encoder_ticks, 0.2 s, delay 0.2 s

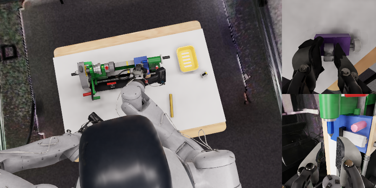R joints -77 -91 55 -96 36 41 -69, 455 -115 149, 67 -30 -67, -70 4 -72, 19. L joints 26 -36 30 -116 33 27 -32, 203 180 32, 17 -20 -96, -79 -61 -1, 14. Camera 155 -49 1361, 14 -3 -99, -20 -98 0
1175,1017,2678,959,2452,2510,1258,19,2349,1636,2392,732,2427,2353,1685,14

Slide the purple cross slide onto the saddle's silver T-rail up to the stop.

1175,1017,2678,959,2452,2510,1258,18,2323,1667,2392,681,2432,2357,1655,0
